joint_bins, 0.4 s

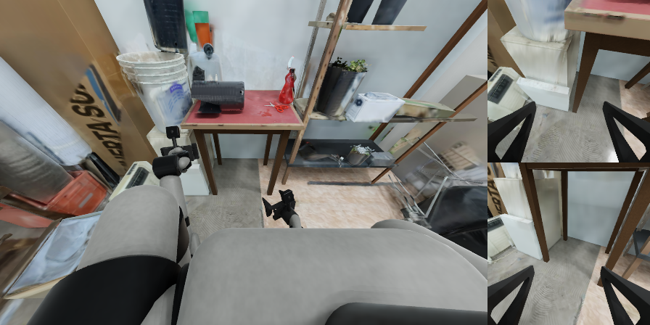R joints 44 43 -14 -135 5 -3 2, 386 -75 -209, 88 42 -21, 43 -90 0, 89. L joints 16 6 20 -145 8 68 -2, 529 327 -61, 85 20 -49, 23 -97 1, 89. Torso joints 361. Base. Camera 63 60 347, 69 0 -72, 0 -100 1

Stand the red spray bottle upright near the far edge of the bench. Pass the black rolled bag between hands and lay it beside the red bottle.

128 128 128 128 128 128 128 252 128 128 128 128 128 128 128 253 151 128 128 128
